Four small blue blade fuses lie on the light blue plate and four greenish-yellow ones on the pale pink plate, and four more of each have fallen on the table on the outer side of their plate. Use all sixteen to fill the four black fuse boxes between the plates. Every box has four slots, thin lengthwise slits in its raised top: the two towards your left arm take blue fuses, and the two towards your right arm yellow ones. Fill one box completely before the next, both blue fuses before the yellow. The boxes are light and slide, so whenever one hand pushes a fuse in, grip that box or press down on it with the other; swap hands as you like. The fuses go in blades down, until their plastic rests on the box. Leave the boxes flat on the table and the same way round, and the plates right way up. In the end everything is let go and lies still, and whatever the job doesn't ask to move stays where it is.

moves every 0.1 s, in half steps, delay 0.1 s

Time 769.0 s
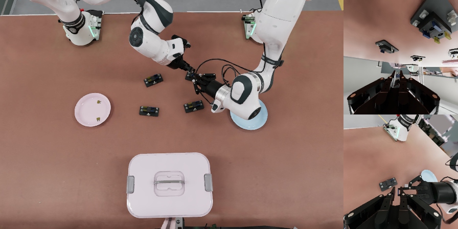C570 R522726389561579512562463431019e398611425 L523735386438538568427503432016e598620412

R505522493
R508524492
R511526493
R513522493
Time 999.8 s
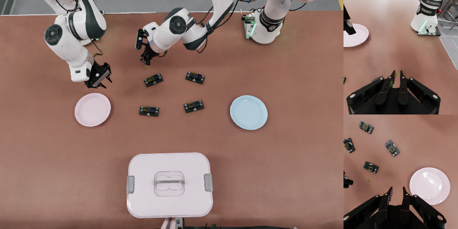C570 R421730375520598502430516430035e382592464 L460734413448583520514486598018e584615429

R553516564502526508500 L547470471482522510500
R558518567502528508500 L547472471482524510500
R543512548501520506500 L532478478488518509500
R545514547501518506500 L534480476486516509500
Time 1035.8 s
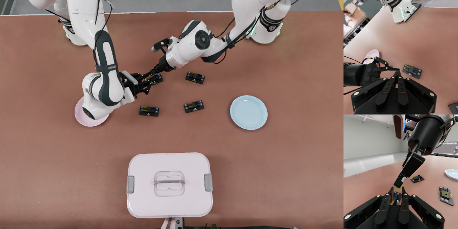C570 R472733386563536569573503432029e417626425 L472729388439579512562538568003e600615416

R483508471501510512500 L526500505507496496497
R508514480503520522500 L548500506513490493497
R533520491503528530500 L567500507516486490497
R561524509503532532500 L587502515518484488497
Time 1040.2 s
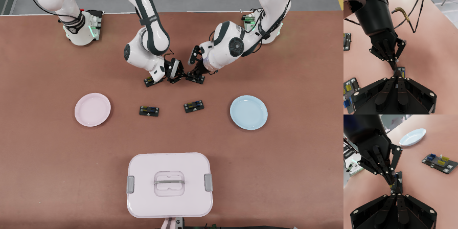C570 R518754397576565505469542415000e431623462 L522749399459588523535492593003e614605423

R502498491
R502496491
R502496491
R501498494
R501498494
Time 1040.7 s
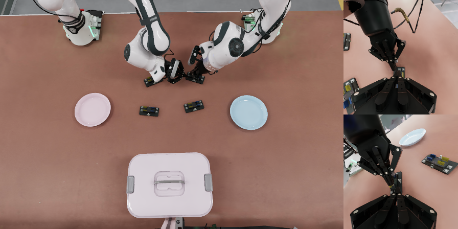C570 R518754397576565505469542415000e431623462 L522749399459588524535491593003e614605423

R501498494
R501498494
R501498494
R501498494
R501498496
hold
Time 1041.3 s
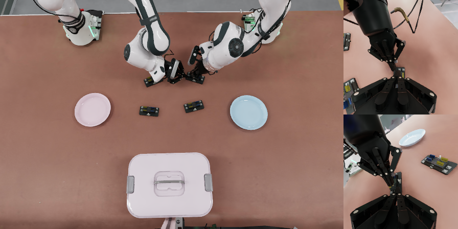C570 R518754396576565504469542415000e431623463 L522749399458588524535491593003e614605423

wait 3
R502508502 L502504500
R505512503 L502506500
R505516503 L502508500
R505518503 L500510500
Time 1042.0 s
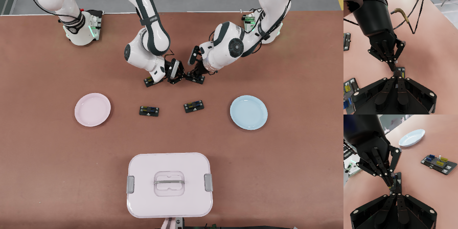C570 R518755396576565504468542415000e432624463 L522750399459588524535491593003e614605422

R502518502 L500510500
R502516502 L498510500
R502512502 L498510500
R503510503 L498508500
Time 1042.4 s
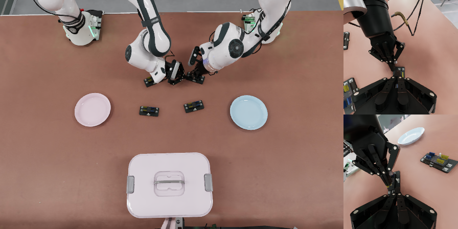C570 R518757396575566503467542415000e433625463 L522751399459588524535491593003e614606422

R501508506 L498508498
R501508506 L498508498
R501508506 L498508498
R501506506 L498508498
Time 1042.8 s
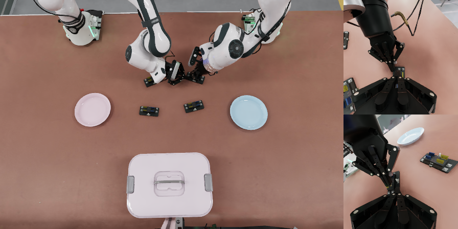C570 R518757395576565503467542415000e433626463 L522751399459588524535490593003e614606421

R501506506 L498508498
R499506506 L496508499
R499504506 L496508499
R499504506 L496506499
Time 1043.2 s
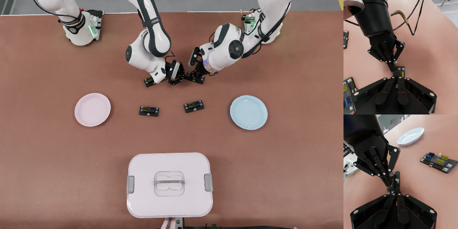C570 R518757395576565503467542415000e433626463 L523752399459588524535490593003e614606421

R499504506 L496506499
R499504506 L496506499
R499504506 L495506497
R499502506 L493506495
R499504504 L493506495
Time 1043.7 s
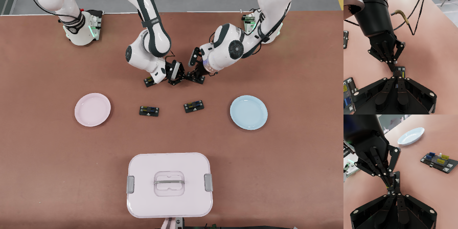C570 R519757396576565503468542415000e433626463 L523752399459588524535490593003e614606420

R497504503 L491506496
R497504503 L494506499
R497504503 L496506501
R497504503 L498508502
R497504503 L499508504
R497504503 L498512502
R497504503 L498514502
R497504503 L496514501
R497504503 L496516501
R497504503 L496516501
R497502503 L496516501
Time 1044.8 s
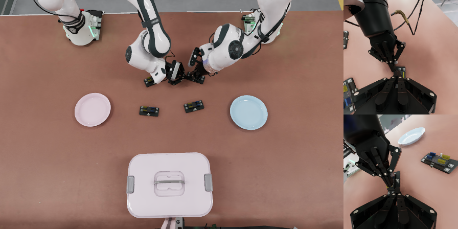C570 R519757396576565504468542415000e433626463 L522752399459588524535491593003e614607420

R497502503 L496516501
R497502503 L496516501
R497502503 L496516501
R497502503 L496516501
R497502503 L498516500
R497502503 L498516500
R497502503 L498516500
R497502503 L498516500
R497502503 L498516500
R497502503 L498516500
R497502503 L498516500
R497502503 L500502502
R497502503 L505488503
R497502503 L505484503
R497502503 L503480503
R497502503 L503476503
R497502503 L505472503
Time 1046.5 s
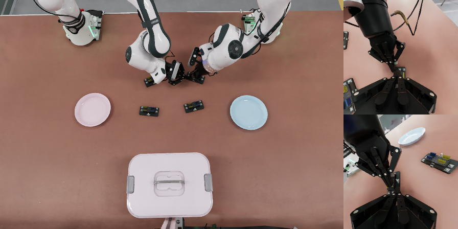C570 R519757396576565504469542415000e433626463 L522752399458588524535491593003e614607420

R497502503 L505476503
R497502503 L505480503
R497502503 L505484503
R497502503 L505486503
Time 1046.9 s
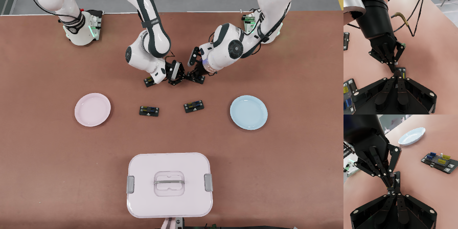C570 R519757396576565504469542415000e433626463 L522751399458588524535491593003e614606420

R497502503 L505486503
R497502503 L505486503
R497502503 L505486503
R497502503 L505486503
R497502503 L505486503
R497502503 L505486503
R497502503 L505488503
R497502503 L507492505
R497502503 L507498505
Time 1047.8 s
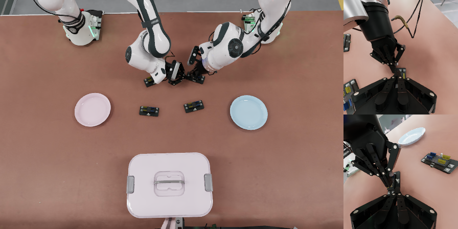C570 R519757396576565504469542415000e433626463 L521749398458588524536492593003e614605422

R497502503 L508502506
R497502503 L508504506
R497502503 L506504507
R497502503 L505504505
R497502503 L505502505
R497502503 L505502505
R497502503 L505502505
R497502503 L505502505
R497502503 L505502505
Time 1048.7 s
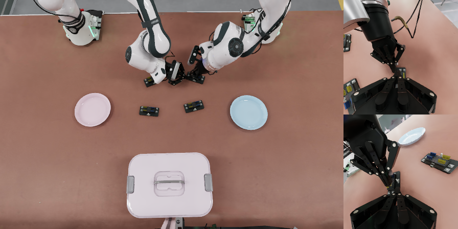C570 R519757396576565504469542415000e433626463 L522749398458588523536492593003e614605422

R497502503 L505502505
R497502503 L503502503
R497502503
R497502503
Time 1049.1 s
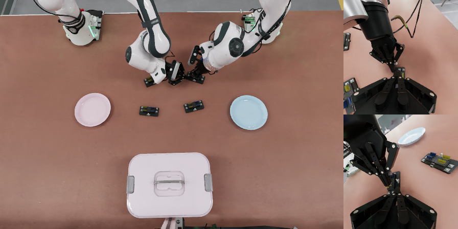C570 R519757396576565504469542415000e433626463 L522749399458588524535491593003e614605423

R497502503
R497502503
R497502503
R497502503
R497502503
R497502503
R497502503
R497502503
R497502503
R497502503
R497502503
R497502503
R497502503
R497502503
R497502503
R497502503
R497502503
R497502503
R497502503
R497502503
R497502503
R497502503
R497502503
R497502503
R499502504 L500504500
R499504506 L500506500
R499504504 L500508500
R499504506 L500510500
R499504506 L500512500
R499504506 L500514502
R499504504 L502516502
R499504504 L502518502
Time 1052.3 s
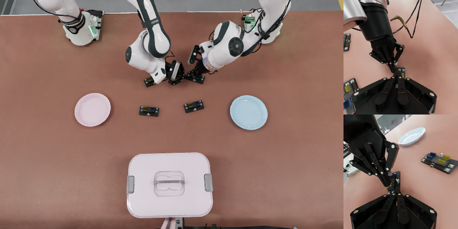C570 R519757396576565504469542415000e433626463 L522749399458588523535492593003e614605423

R499504506 L502518500
R499504506 L502518500
R499504506 L500518500
R499504504 L500520500
